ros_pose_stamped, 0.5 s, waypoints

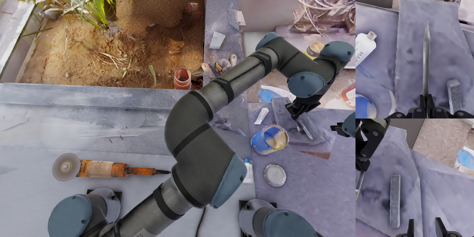R 362 -604 112, 31 14 -94, 42 -91 0, 30. L 413 -469 76, -26 -13 -96, 23 -97 7, 6. Camera 101 -3 780, 36 4 -93, 7 -100 -2
right_pose: {position: {x: 0.3620, y: -0.6037, z: 0.1121}, orientation: {x: -0.961, y: -0.214, z: -0.171, w: 0.037}}
right_gripper: {position: 0.0301}
left_pose: {position: {x: 0.4128, y: -0.4694, z: 0.0760}, orientation: {x: 0.983, y: 0.109, z: -0.137, w: 0.051}}
left_gripper: {position: 0.0064}

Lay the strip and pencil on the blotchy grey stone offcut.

right_pose: {position: {x: 0.3621, y: -0.6037, z: 0.1121}, orientation: {x: -0.961, y: -0.214, z: -0.171, w: 0.037}}
right_gripper: {position: 0.0296}
left_pose: {position: {x: 0.4129, y: -0.4683, z: 0.0551}, orientation: {x: 0.983, y: 0.109, z: -0.137, w: 0.050}}
left_gripper: {position: 0.0000}
